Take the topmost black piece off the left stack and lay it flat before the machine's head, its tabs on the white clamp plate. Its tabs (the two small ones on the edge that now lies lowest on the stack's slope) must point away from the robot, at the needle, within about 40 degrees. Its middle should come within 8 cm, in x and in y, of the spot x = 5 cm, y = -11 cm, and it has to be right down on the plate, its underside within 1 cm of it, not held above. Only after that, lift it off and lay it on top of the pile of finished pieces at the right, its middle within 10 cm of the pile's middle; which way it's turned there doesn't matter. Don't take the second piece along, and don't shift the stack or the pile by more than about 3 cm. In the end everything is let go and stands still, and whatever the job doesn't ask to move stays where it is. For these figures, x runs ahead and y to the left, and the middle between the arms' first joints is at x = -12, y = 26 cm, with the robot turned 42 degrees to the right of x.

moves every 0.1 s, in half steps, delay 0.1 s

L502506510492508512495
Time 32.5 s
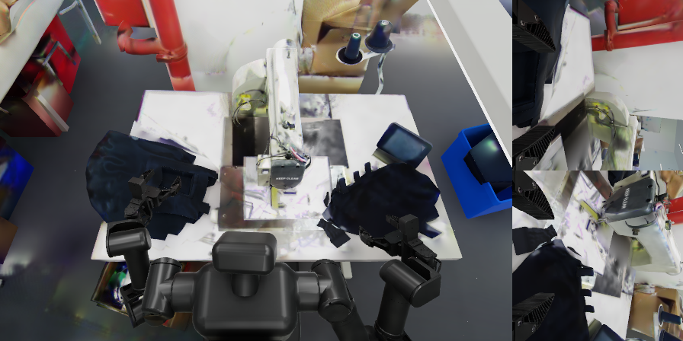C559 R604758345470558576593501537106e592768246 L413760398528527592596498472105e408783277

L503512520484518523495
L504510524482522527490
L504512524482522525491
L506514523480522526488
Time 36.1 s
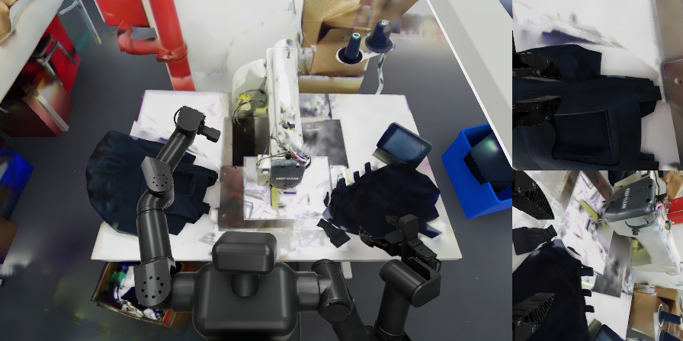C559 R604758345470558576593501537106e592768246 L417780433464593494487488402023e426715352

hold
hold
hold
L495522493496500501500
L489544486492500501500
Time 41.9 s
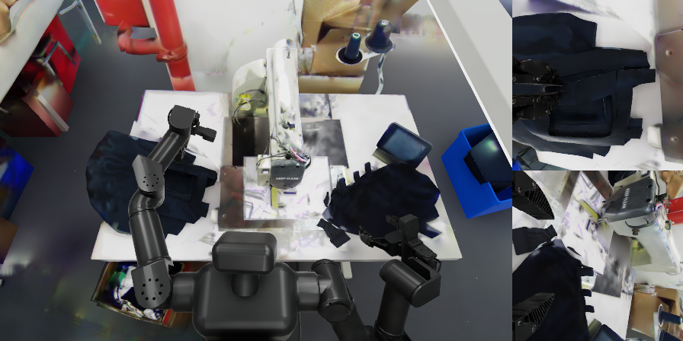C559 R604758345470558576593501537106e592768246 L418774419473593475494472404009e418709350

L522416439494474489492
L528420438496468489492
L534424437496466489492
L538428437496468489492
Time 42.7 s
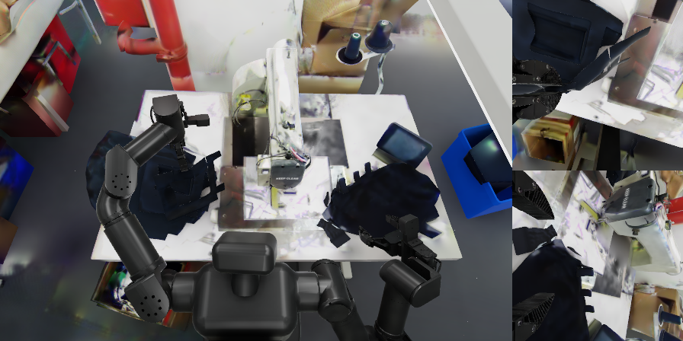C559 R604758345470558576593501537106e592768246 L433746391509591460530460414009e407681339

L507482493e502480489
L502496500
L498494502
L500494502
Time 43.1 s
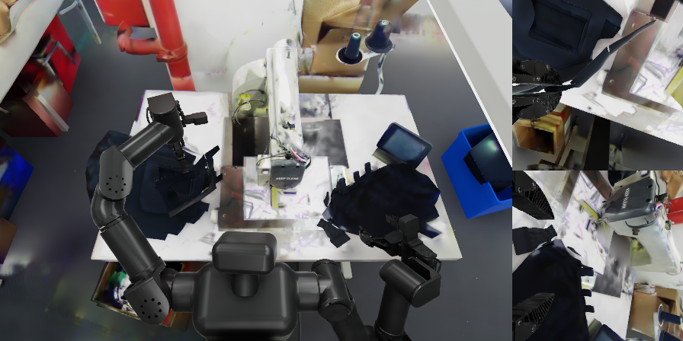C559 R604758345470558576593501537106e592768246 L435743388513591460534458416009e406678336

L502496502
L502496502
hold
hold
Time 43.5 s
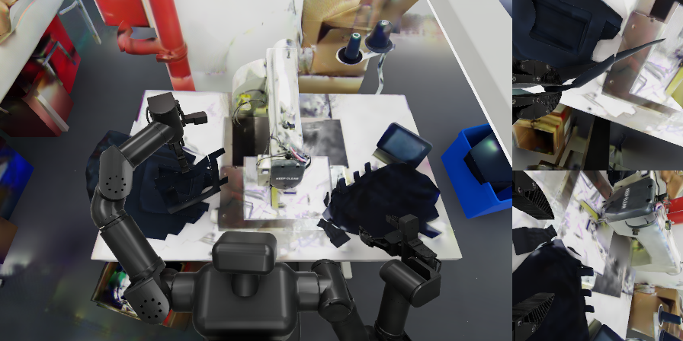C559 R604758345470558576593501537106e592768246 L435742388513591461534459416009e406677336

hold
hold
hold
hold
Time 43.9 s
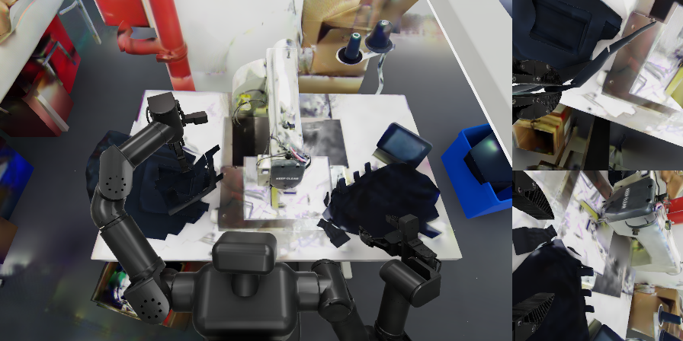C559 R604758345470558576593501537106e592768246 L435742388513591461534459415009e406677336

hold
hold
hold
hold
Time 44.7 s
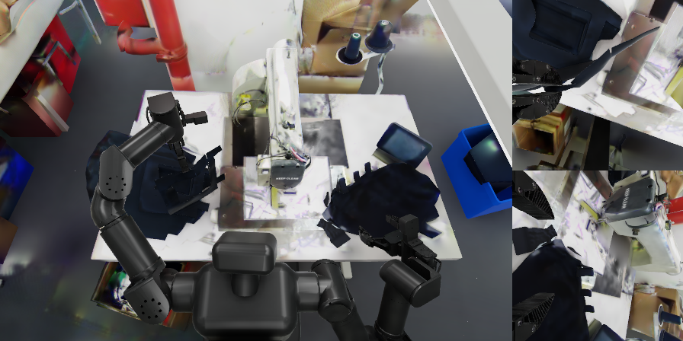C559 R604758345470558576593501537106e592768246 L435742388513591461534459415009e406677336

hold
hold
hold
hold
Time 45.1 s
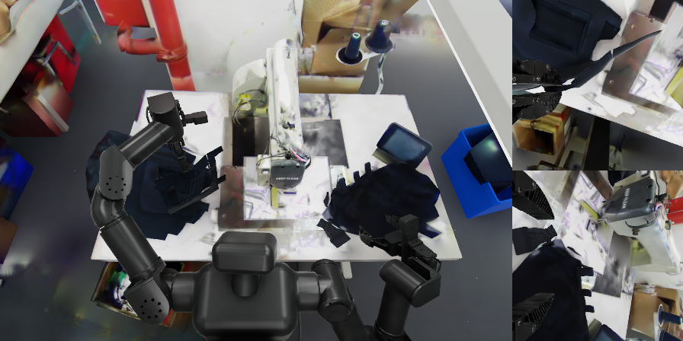C559 R604758345470558576593501537106e592768246 L435742388513591461534459415009e405677335

L523500480503492493492
L544500458508484486492
L547496454508484485492
L549494453506484485492e465494471
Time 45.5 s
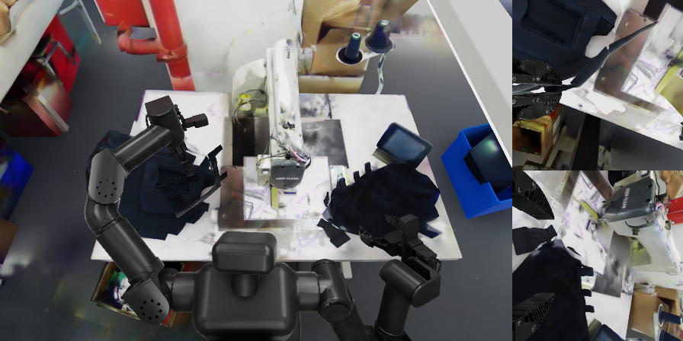C559 R604758345470558576593501537106e592768246 L440743384521591466538460417009e401677332

L552496451508484485492e463500472
L547494454508484485492
L547494452508484485492
L550496451507482483492
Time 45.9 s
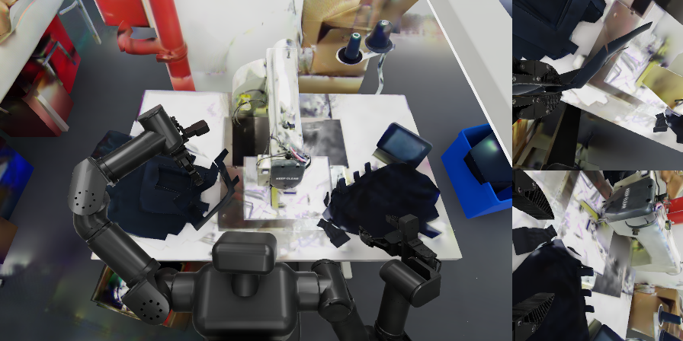C559 R604758345470558576593501537106e592768246 L451742374535590474545460420009e393678327

L549494453505484483492
L547494454505484483492e468502467
L549496453507482483492e465484449
L540500459508480486492
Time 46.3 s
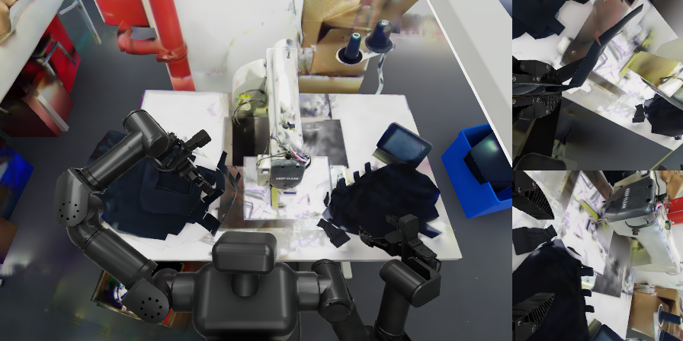C559 R604758345470558576593501537106e592768246 L464741363551585486550458424009e385682321

L540502459506480487492
L548502457506480485492
L546504458506484487492
L548506461502486489492
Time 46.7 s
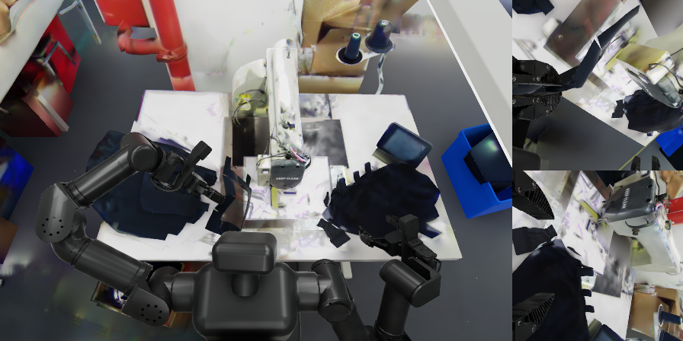C559 R604758345470558576593501537106e592768246 L473740356560580497555456429009e379682313

L557506464500484488492
L554506469498484490492
L556508470493488495492
L563508475489490498492
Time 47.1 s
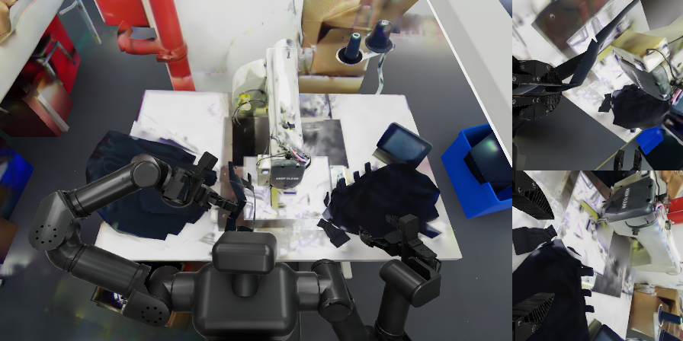C559 R604758345470558576593501537106e592768246 L484741350566575504559452435009e376683310

L563510477488492498492
L564512483486490498492
L567512487486490498492
L567514487488490498492e540488544
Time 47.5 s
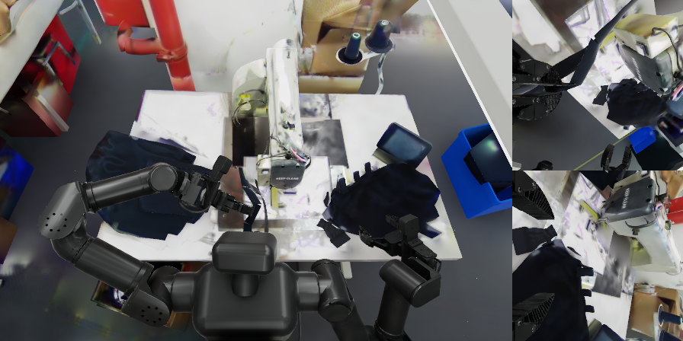C559 R604758345470558576593501537106e592768246 L498741346567574503563445445009e382678315

L539510491494494499492e521500529
L541508489492496499492
L559506492489492498492
L571508488488490498492
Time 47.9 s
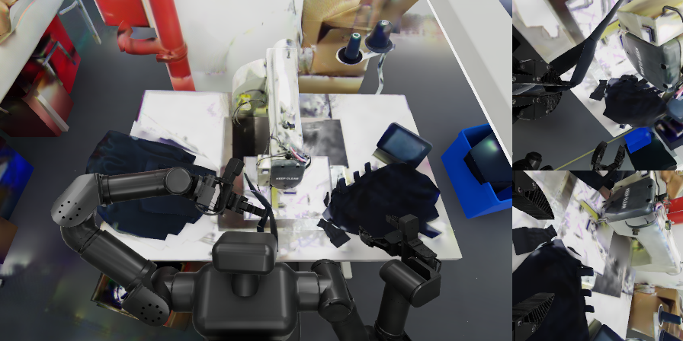C559 R604758345470558576593501537106e592768246 L511743344568573502565440453009e389678323

L543506491492494499492
L546504486489496498492
L561506490489492498492
L580502482484492491492
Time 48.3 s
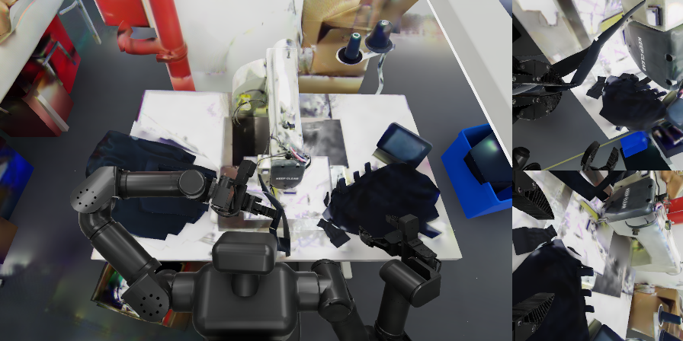C559 R604758345470558576593501537106e592768246 L520745344567574502569440460009e394687333

L549502488489496496492e534568543
L547502490489494498492e537556536
L564502493489490496492
L573506486487492496492
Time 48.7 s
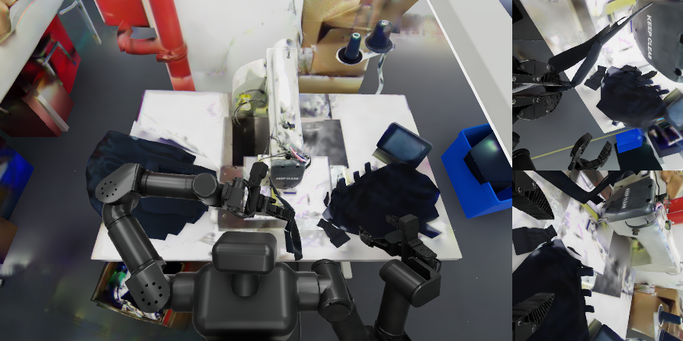C559 R604758345470558576593501537106e592768246 L532745342569573500569435469009e402701343

L543506493491494497492e541548526
L543514493491492497492e540558522
L558524494487490496492
L545522490489494498492
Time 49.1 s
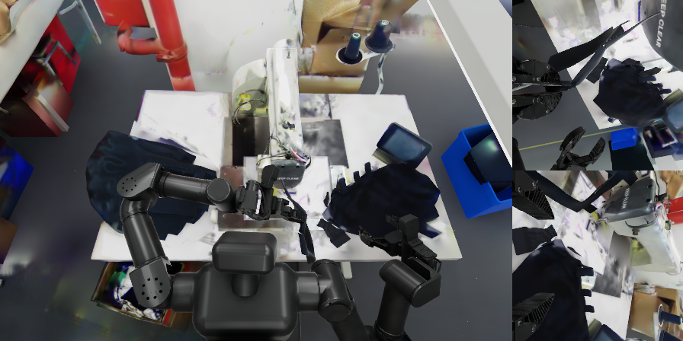C559 R604758345470558576593501537106e592768246 L545748339570571499569431479009e412712349

L504538501e506564501
L481560505e482584491
L478566500
L468560503497500507492
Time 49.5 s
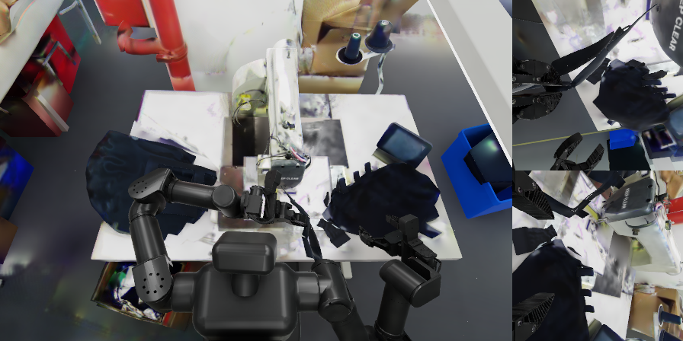C559 R604758345470558576593501537106e592768246 L544756340571571500569431481009e415721349

L456558503498500514492e475538486
L450558506499500516492e477542484
L472534501497500507492
L468534505499500508492
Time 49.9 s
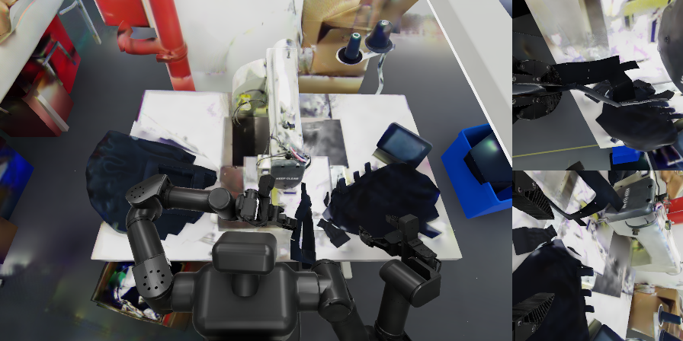C559 R604758345470558576593501537106e592768246 L536766341564577499575437481009e410728346

L456546505500500514492
L446556505501500518492e477524484
L468536501500500510492e488528488
L470534501497500509492
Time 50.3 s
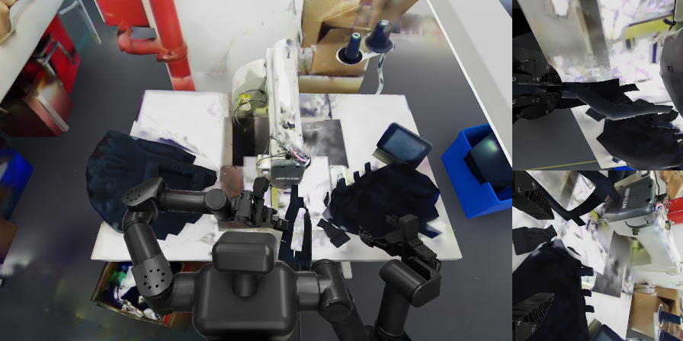C559 R604758345470558576593501537106e592768246 L528775342557582499581444481009e406730344

L457544507500500514492
L445556509501498516492
L466536504500500510492e486518488
L468538505500500510492e490522488
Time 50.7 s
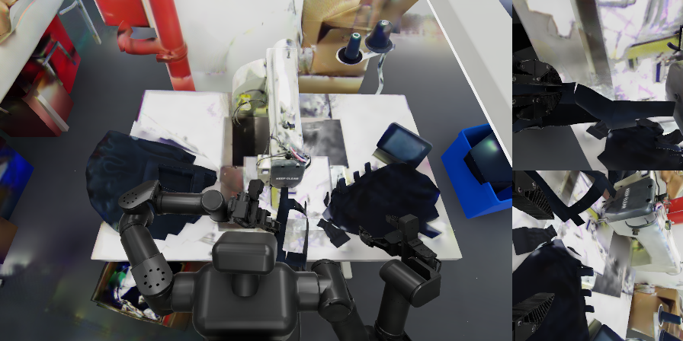C559 R604758345470558576593501537106e592768246 L520783344550587500585451481009e403732342

L462548515500498512492
L452558518499496516492
L455558524500494514492
L459558531502492512492
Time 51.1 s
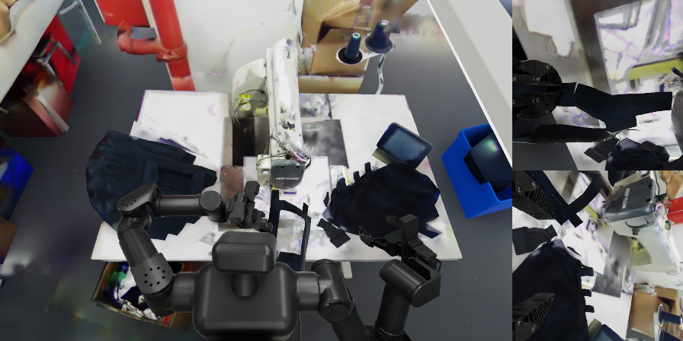C559 R604758345470558576593501537106e592768246 L512792347542591501589459482009e401735340

L459558533500490512492
L477536518499494508492
L481534517499496508492
L477538522501494508492
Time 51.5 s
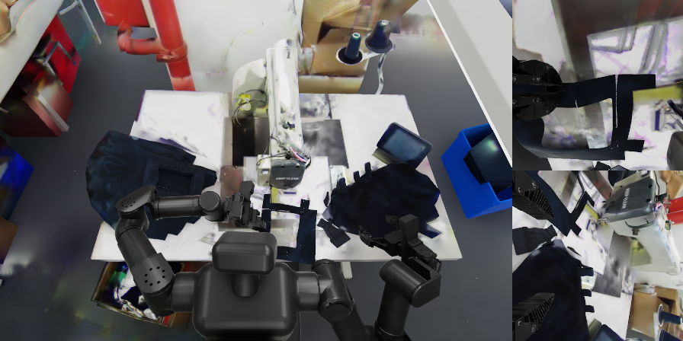C559 R604758345470558576593501537106e592768246 L506800352535594503593466486009e399736339

L475540522501494508492
L480532516499496508492
L484526513499496506492
L489522506501498506492
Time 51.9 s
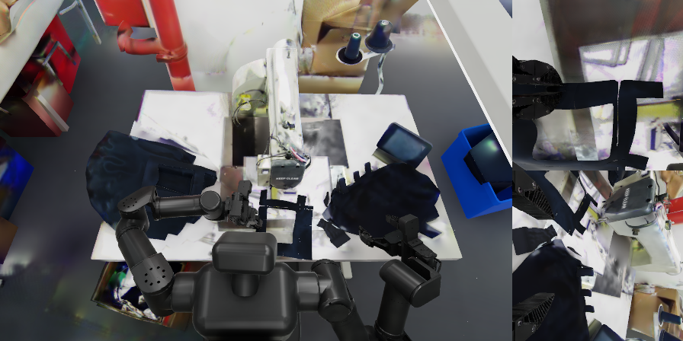C559 R604758345470558576593501537106e592768246 L502806357530595505595470489009e399737339

L490522504
L492520501499500504492
L492518501
L492518501501500504492
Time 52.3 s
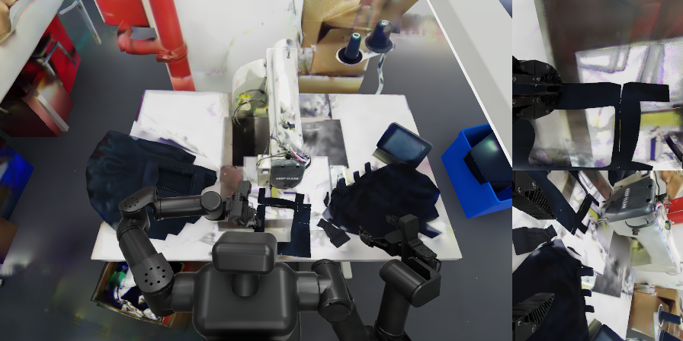C559 R604758345470558576593501537106e592768246 L501810358528596506596473490009e400737339

L492518501501500506492
L494514501
L496510501
L496506501
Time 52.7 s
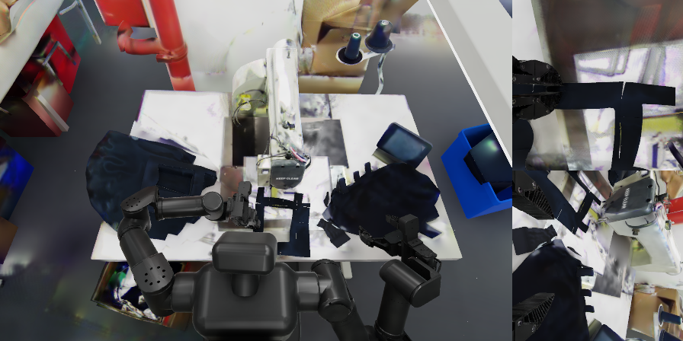C559 R604758345470558576593501537106e592768246 L500812358525597506596476490009e401738339

L498504498
L498504498
L498504498
L498504498
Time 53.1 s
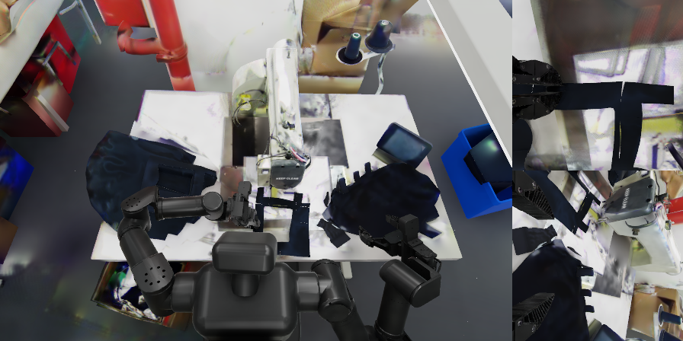C559 R604758345470558576593501537106e592768246 L500812358525597506596476490009e401738339

L500504498
hold
L500502500500500500522
L500500500500500500522
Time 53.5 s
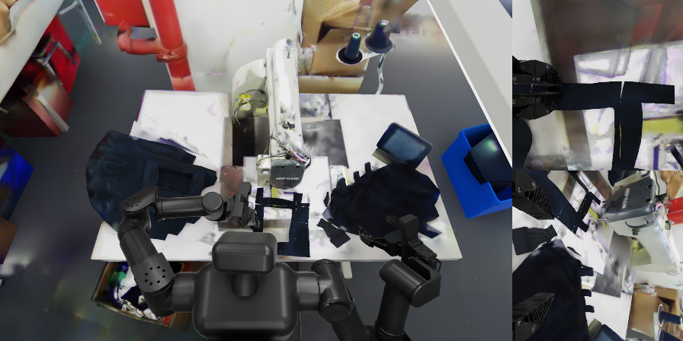C559 R604758345470558576593501537106e592768246 L499812358525597506597476490010e401738339

L500500500500500500518
L500500500500500500508
hold
hold
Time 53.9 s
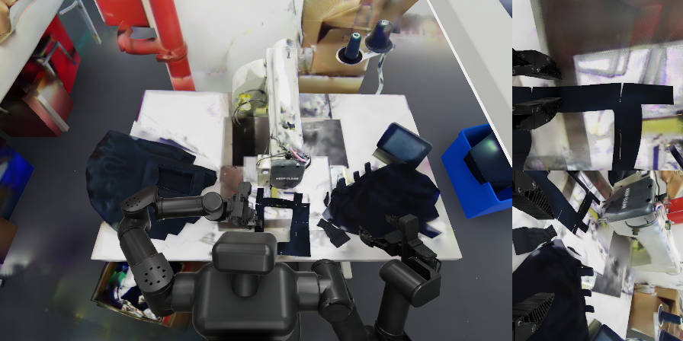C559 R604758345470558576593501537106e592768246 L499812358525597506597476490029e401738339

hold
hold
L488476500
L476452500
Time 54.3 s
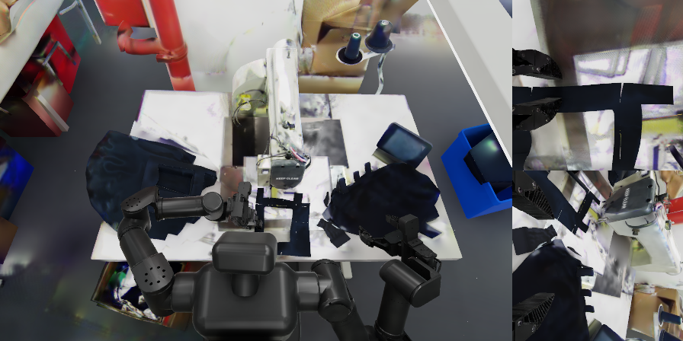C559 R604758345470558576593501537106e592768246 L498811357525597505597476490030e399737338

L466436502504502497500
L459434499506504497500
L442432494509506494500
L432428491512508490500
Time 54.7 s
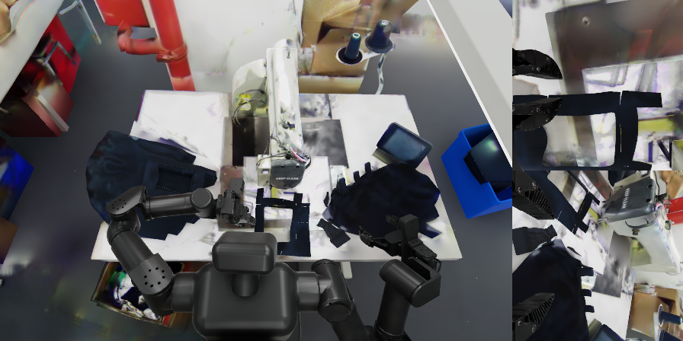C559 R604758345470558576593501537106e592768246 L489799357527596508596474487030e389731332

L425428486512508490500
L425428486512508490500
L425430486514508489500
L425430488515506491500
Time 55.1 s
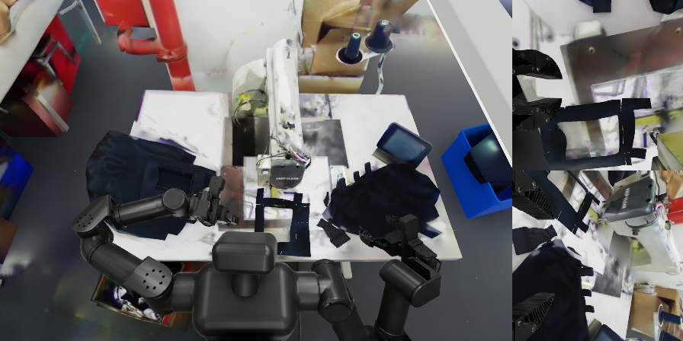C559 R604758345470558576593501537106e592768246 L473785353535593514592468478030e375723319

L456456493509504494500
L488482502
hold
hold
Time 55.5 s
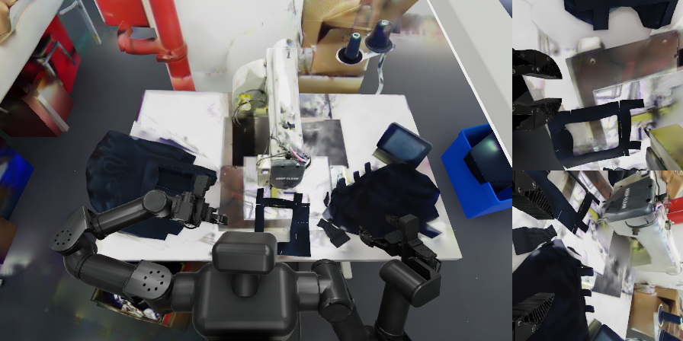C559 R604758345470558576593501537106e592768246 L468780352537591516591467476030e369719309

hold
hold
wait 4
R500500502e502500500
R497500507500498498500e504496499
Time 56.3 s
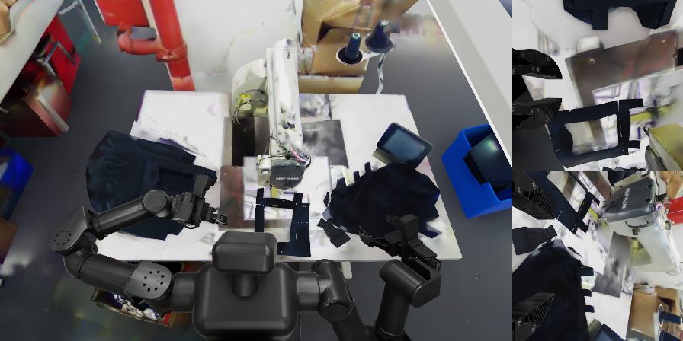C559 R604758345470558576593501536106e592768246 L468780352537591517591467475030e369719309

R494502511500496498500e508492499
R491504518499494496500e512490498
R488506524499492494500e516486499
R483506529501490494500e520482499
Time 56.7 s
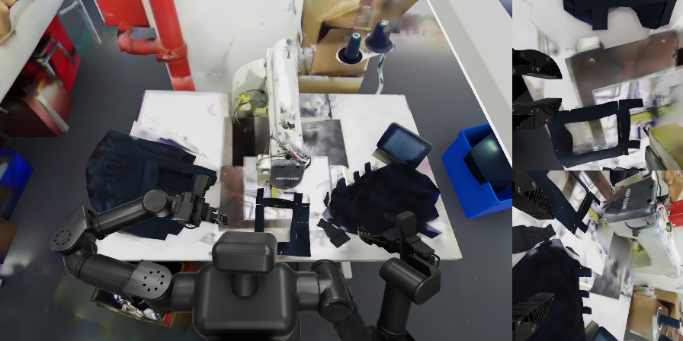C559 R603758348469559575592498539106e594767246 L468780352537591517591467475030e369719309

R477508532501488496500e522480498
R471510535499488496500e526476500
R466510538501488496500e531472503
R460510539501488496500e531470503
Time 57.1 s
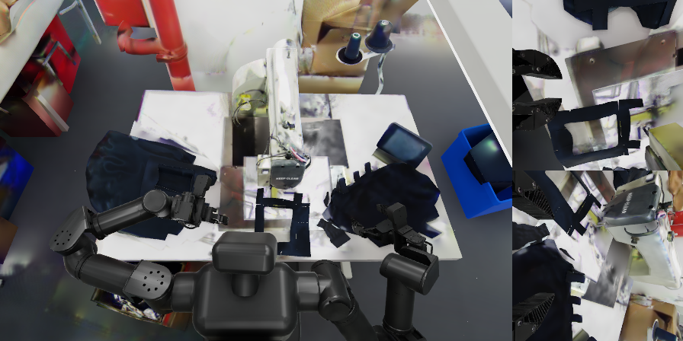C559 R597759356465559573588495546106e599762246 L468780352537591517591467475030e369719309

R454512540500488498500e534466506
R448512541500488500500e536464508
R444512538501490504500e534464508
R439514535499490506500e532462509
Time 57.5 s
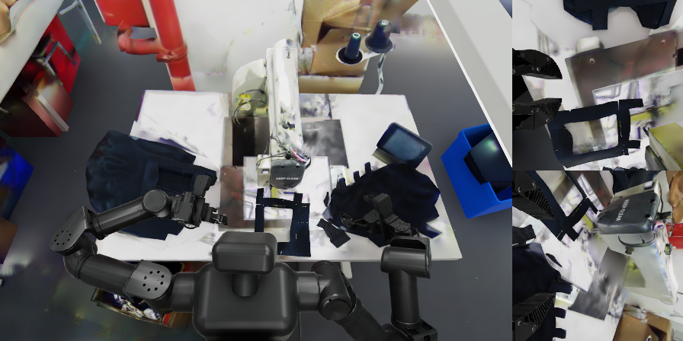C559 R587761365460558571584493553106e606755247 L468780352537591517591467475030e369719309

R438516531499492508500e533460513
R438520529498496511500e531460515
R437524523492500512500e532458519
R440526518490502512500e533458525
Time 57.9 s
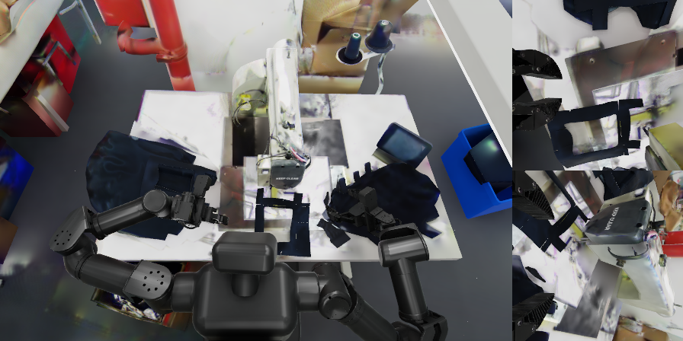C559 R574763371453555570583499556106e612748250 L468780352537591517591467475030e369719309

R446526515488506514500e528458524
R451534510484510515500e527460526
R457538507482512511500e525460530
R464544500478514512500e523462531
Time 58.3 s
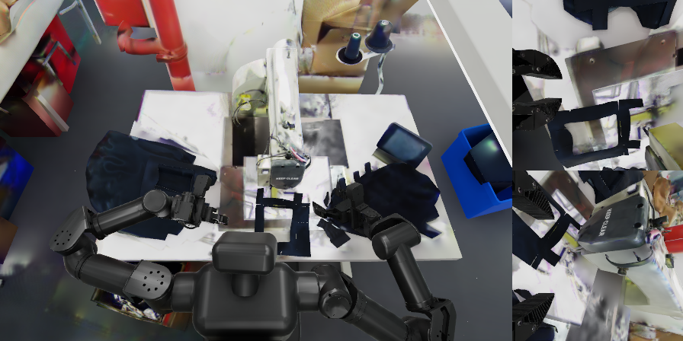C559 R563768375452556568586513550106e618739255 L468780352537591517591467475030e369719309

R471548495475516510500e519464531
R480554489471518507500e518466533
R485558484468518505500e516468534
R493560481470518503500e514470532
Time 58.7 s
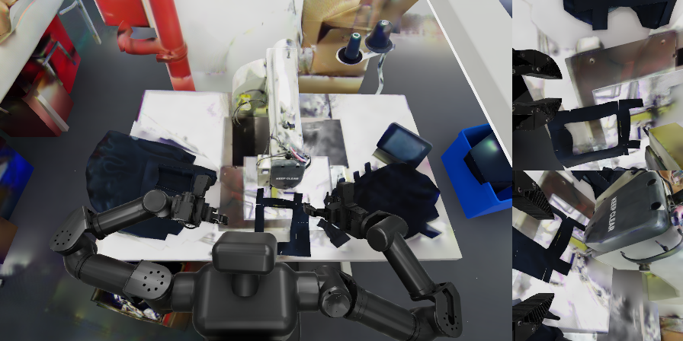C559 R558778374456565562590527535106e622732261 L468780352537591517591467475030e369719309

R495562472468518501500e511474529
R500562465467518497500e509476531
R504558465469518495500e509478529
R506554463469516495500e507480527
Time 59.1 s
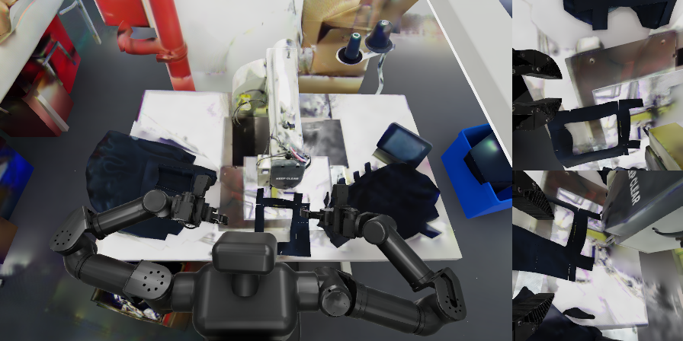C559 R557789369464578552593532515106e624727268 L468780352537591517591467475030e369719309

R508550462471514495500e504484526
R510542464475512494500e503486520
R510536466479510493500e503488516
R509528472483506495500e502492514
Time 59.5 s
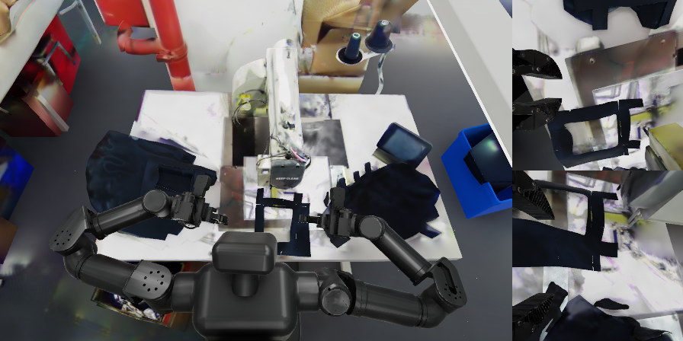C559 R559799361472588539595530500106e625724272 L468780352537591517591467475030e369719309

R507520479487504496500e502494510
R504512487491504497500e501496506
R501506494e501498504
hold
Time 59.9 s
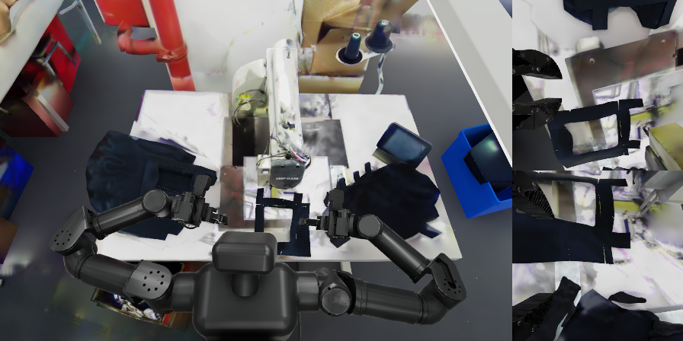C559 R560802357475591532596528494106e626723274 L468780352537591517591467475030e369719309

hold
hold
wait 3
R498510500495498493460
R496520499489496486460
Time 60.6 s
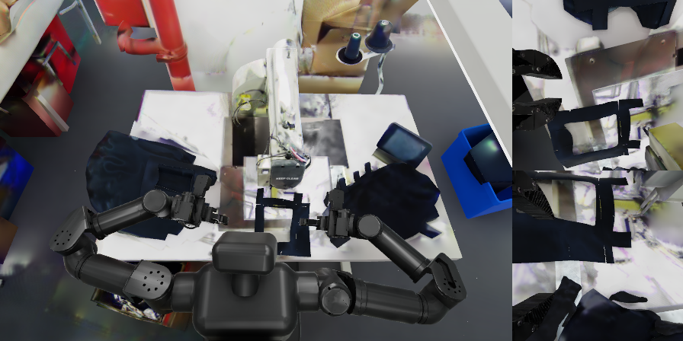C559 R560803358476592532596527494104e626722276 L468780352537591517591467475030e369719309

R493522497487496486460
R493522495488496488460
R497514496492498491460
R497514496492498491465
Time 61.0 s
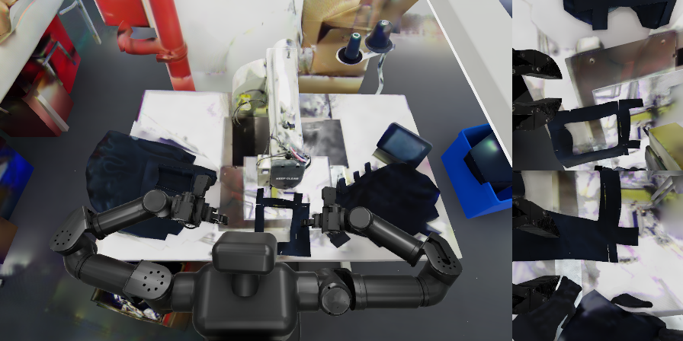C559 R559806358484596524598518494054e625716288 L468780352537591517591467475030e369719309

R497516496490498491477
R497516496490496491490
R498514498492498491500
R498514498492498491500
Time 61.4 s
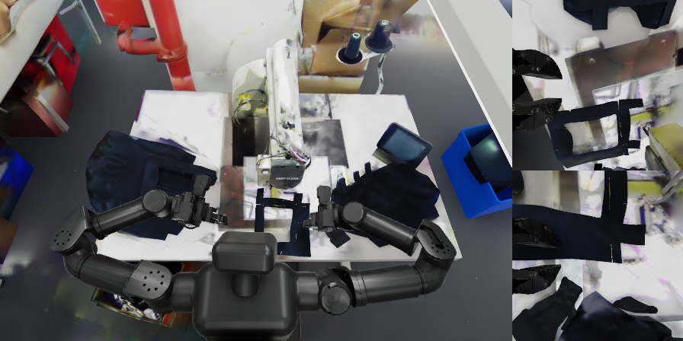C559 R559809358491598518599510495026e623712297 L468780352537591517591467475030e369719309

R497512496492498491500
R500508498497498494500e493488521 Le500500502
R500508498497498496500
R500504498
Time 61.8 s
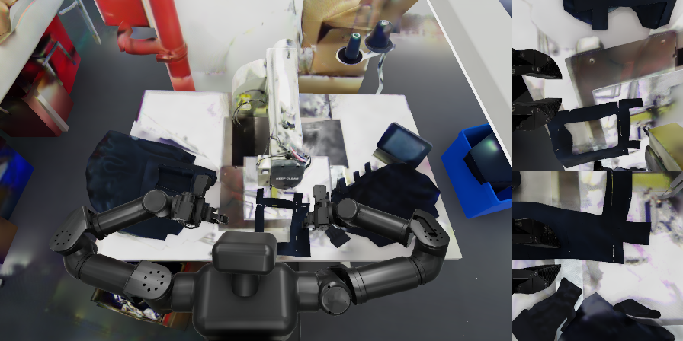C559 R558811357495599515600506496026e622709302 L468780352537591517591467475030e369719309

R500504500
R500508498
R500510498
R500506498e497494507 Le500500502
